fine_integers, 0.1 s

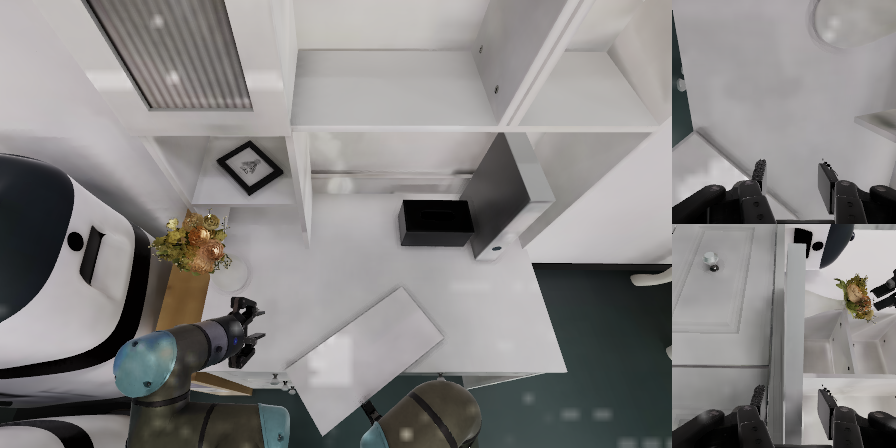R 326 91 6, 82 57 0, 0 0 100, 46. L 481 346 213, 40 -28 -87, 91 0 42, 45. Camera 303 175 951, 51 0 -86, 0 -100 0
32572,9120,591,8616,16385,16376,4578,48125,34619,21345,19194,18088,1413,4489

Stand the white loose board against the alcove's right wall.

35532,11091,778,8560,16412,16434,4580,48127,34608,21341,19170,18094,1425,4457
